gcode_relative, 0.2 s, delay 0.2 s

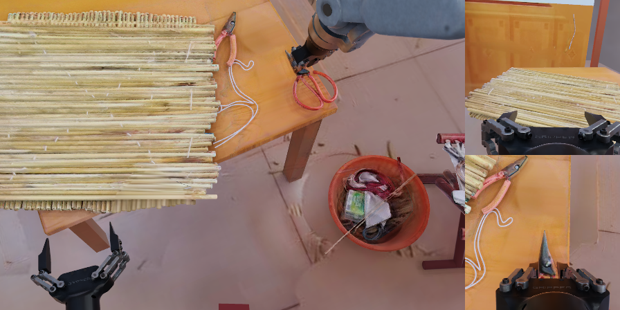R 609 -313 498, 26 2 -97, 9 -100 1, 28. L 422 201 583, 95 -16 -26, -15 -99 3, 104. Camera 124 53 1385, 37 -16 -92, -39 -92 0

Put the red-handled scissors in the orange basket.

T1 G91 G1 X-19.5 Y-23.3 Z-3.9 A-2.6 B1.1 C5.3 S0.0
